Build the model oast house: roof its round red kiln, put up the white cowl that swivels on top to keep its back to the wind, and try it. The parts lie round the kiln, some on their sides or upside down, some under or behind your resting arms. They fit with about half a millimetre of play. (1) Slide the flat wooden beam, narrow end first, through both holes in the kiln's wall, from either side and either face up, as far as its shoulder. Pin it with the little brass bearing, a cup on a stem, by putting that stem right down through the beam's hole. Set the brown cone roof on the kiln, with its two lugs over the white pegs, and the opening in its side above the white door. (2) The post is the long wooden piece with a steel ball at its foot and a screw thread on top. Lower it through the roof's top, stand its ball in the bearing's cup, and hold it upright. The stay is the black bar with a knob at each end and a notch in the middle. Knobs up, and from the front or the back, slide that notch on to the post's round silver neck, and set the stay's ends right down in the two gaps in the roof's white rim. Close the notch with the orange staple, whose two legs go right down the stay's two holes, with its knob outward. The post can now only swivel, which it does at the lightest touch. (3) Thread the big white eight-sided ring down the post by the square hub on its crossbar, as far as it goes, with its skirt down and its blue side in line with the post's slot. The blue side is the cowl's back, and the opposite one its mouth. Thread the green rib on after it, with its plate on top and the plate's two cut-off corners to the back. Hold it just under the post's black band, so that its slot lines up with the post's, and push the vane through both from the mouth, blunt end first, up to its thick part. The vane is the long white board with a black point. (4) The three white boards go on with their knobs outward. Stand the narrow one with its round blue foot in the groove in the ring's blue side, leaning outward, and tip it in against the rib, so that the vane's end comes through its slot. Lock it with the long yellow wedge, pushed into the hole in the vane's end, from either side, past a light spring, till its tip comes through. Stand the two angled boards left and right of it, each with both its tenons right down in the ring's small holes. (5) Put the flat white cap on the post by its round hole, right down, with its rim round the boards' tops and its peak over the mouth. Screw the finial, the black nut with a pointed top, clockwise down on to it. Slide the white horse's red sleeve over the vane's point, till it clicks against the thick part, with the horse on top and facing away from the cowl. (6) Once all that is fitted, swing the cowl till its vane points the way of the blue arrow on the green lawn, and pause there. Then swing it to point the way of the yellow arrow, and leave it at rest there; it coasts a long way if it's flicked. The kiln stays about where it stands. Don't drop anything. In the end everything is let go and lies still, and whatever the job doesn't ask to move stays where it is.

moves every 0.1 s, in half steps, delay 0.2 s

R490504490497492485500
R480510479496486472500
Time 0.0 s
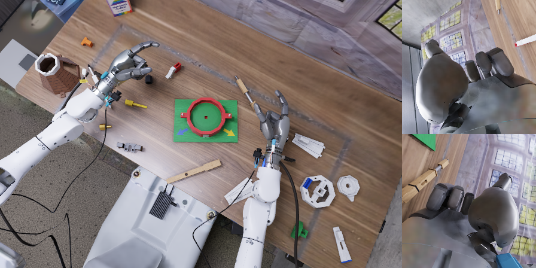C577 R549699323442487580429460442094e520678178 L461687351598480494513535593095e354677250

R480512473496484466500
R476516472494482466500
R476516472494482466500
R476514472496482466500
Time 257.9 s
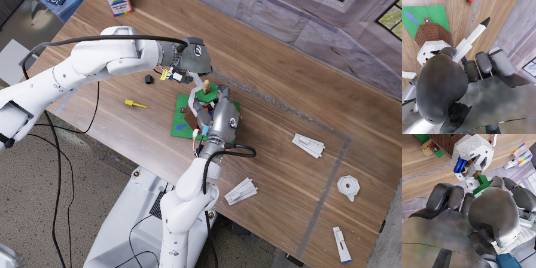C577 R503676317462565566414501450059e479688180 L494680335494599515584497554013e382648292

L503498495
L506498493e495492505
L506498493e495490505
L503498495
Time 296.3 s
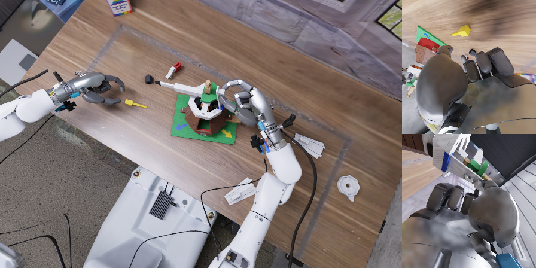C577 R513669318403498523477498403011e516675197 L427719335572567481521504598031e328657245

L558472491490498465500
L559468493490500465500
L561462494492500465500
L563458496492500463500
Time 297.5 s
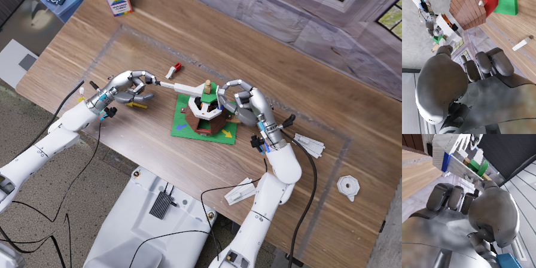C577 R513669318403498523477498403011e516675197 L464690330597492475525502597031e359681245

L543456493497502477500
L517486498499500494500
hold
hold
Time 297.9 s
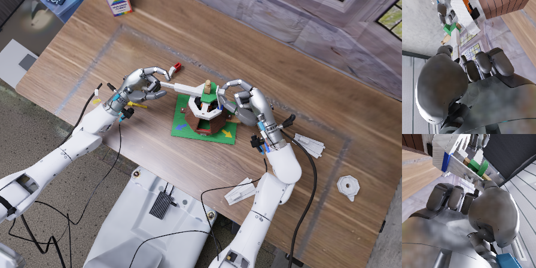C577 R513669318403498523477498403011e516675197 L472683328594479475526499597031e368683245

hold
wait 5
L517496496
L533492491
L538488488
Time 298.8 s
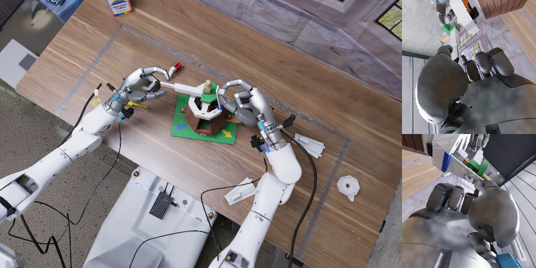C577 R513669318403498523477498403011e516675197 L472683329595480476525500597031e368683245

L525490491
L520492494
L520494494
L522492493
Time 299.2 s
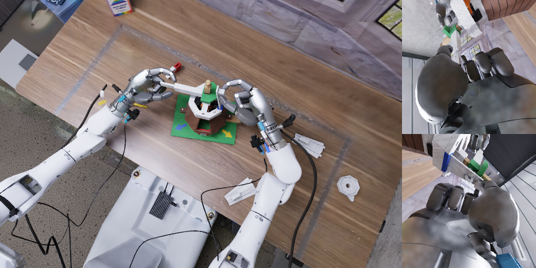C577 R513669318403498523477498403011e516675197 L477682327595480476525500597031e370684245

L520492494498500500500
L515494497
L513494495
L516498493
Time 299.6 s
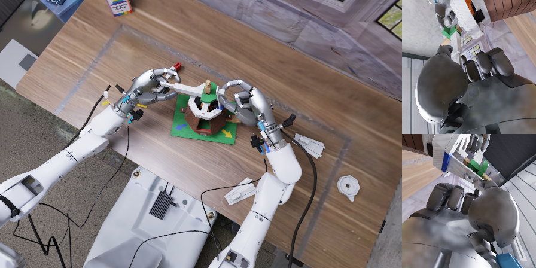C577 R513669318403498523477498403011e516675197 L480681327595479476525500597031e371684244

L516496493
L509496496500502500467
L504496499500502500467
L502496499500500500489
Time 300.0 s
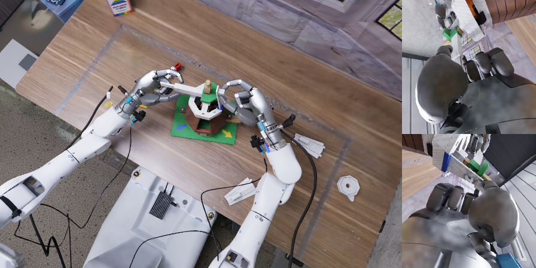C577 R513669318403498523477498403011e516675197 L482681326595479476525501597013e372684244

L502498499500500500489
L502498499502500499489
hold
L502498499
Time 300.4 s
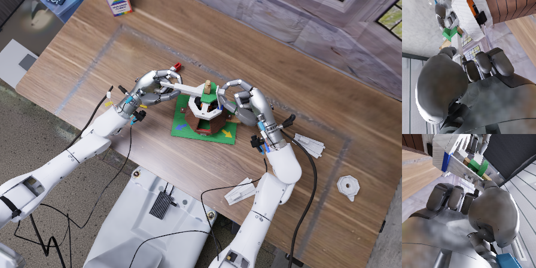C577 R513669318403498523477498403011e516675197 L482681326595480476525501597013e372684244

hold
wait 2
R500500500500500500519
R500500500500500500519
R500500500500500500513
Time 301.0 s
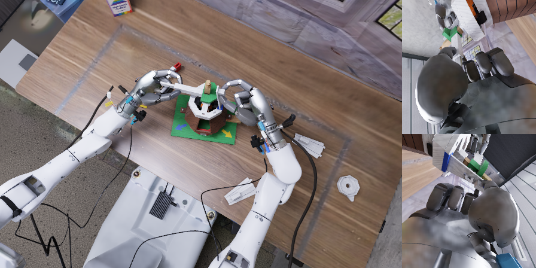C577 R513669318403498523477498403012e516675197 L483681326595479476525500597013e372684244

R502496500
R502496500
R502496500
R500496500
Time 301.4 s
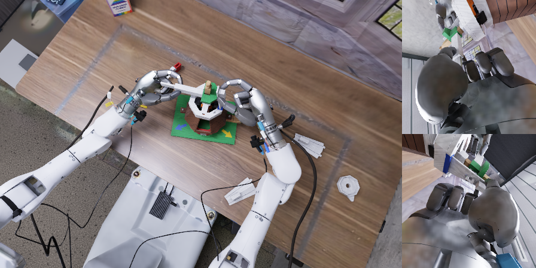C577 R513670318403499523477498403024e517675197 L483681326595479476525500597013e372684244

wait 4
R506498499497500485500 L500500500498500500519
R511500498493500470500 L500500500500500500519
R511494496493500461500 L480504506500500500514
R505490497495498460500 L458512511
R500492498496498464500 L436522518501498506500
R500494500495498470500 L428530518501498513500
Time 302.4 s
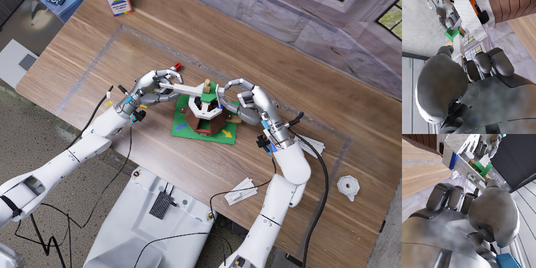C577 R515670317405523522477498403024e521673194 L480680326594478475526499597027e370684245

R498496501494500474500 L428528518501498513500
R498496501494500472500 L430530517504498519500
R496496499497498470500 L431536513506498528500
R498494500496498474500 L436534512506498528500
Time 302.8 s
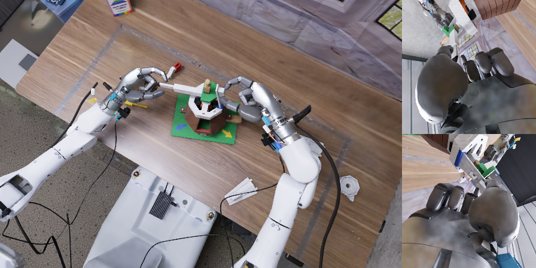C577 R515670317412542521476498403024e526671192 L467685329596487475525500597027e361681244

R498494501494500472500 L436536512506498528500
R496496501495500468500 L434540511505498532500
R494494501498498475500 L444532510504498528500
R496496499499498487500 L445532508506498528500
